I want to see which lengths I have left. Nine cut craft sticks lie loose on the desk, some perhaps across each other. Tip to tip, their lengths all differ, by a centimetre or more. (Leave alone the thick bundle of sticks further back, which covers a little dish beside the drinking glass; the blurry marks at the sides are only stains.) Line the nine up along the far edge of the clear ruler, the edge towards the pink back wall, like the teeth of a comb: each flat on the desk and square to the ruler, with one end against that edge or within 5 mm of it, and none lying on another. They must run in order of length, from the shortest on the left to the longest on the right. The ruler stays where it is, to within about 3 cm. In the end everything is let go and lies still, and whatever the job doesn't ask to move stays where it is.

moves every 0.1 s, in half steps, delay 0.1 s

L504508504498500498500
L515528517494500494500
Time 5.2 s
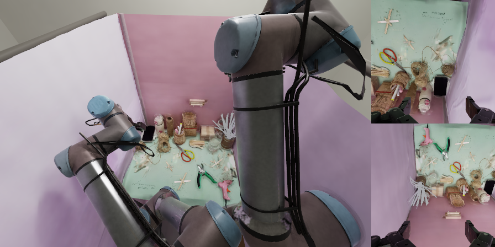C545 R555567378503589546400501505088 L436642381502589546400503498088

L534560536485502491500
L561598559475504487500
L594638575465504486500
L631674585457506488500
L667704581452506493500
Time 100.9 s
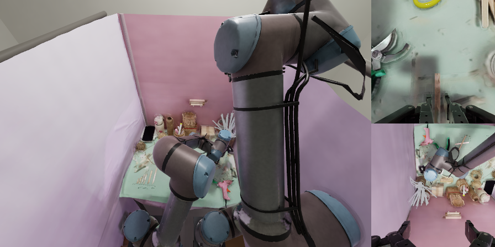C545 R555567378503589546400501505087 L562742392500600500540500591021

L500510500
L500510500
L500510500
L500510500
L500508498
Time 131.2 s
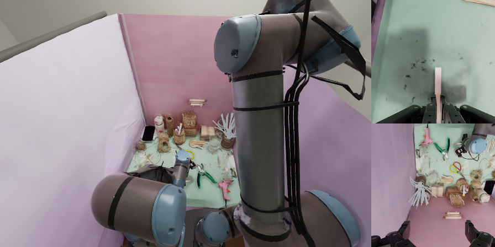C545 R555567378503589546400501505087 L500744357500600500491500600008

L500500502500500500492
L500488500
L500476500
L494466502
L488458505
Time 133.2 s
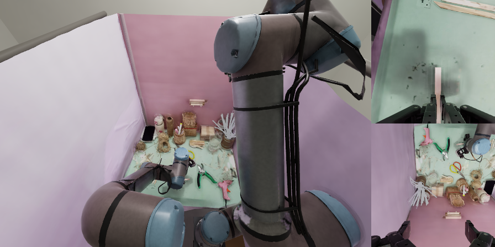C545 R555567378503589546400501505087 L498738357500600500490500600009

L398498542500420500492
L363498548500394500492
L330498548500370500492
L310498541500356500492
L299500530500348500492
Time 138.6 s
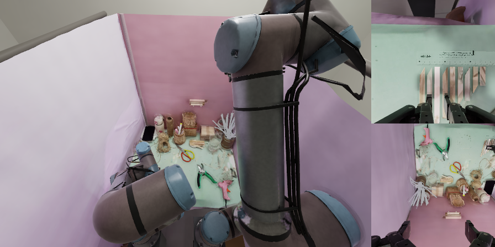C545 R555567378503589546400501505087 L447738365500600500401500510022

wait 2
L489484521
L466444562
L442402600
L438390606
L449408585
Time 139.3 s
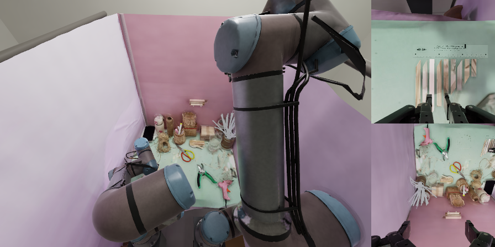C545 R555567378503589546400501505087 L443733371500600500401500510022

L467438554
L482466529
L491484515
L496494506
hold
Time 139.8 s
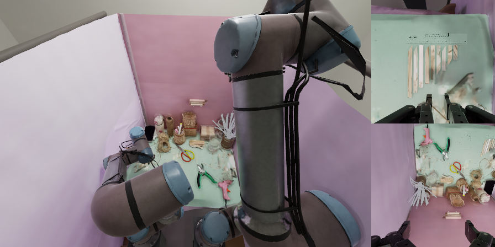C545 R555567378503589546400501505087 L438723380500600500401500510022

hold
hold
hold
hold
hold
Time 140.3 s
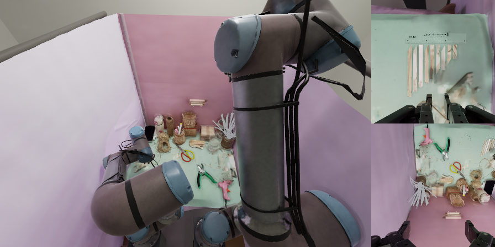C545 R555567378503589546400501505087 L438723380500600500401500510022

hold
hold
hold
hold
hold
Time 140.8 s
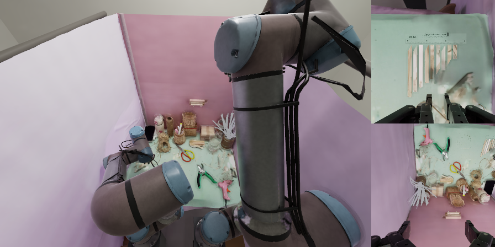C545 R555567378503589546400501505087 L438723380500600500401500510022

hold
hold
hold
hold
hold
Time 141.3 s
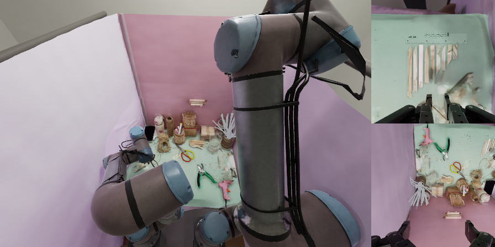C545 R555567378503589546400501505087 L438723380500600500401500510022

done
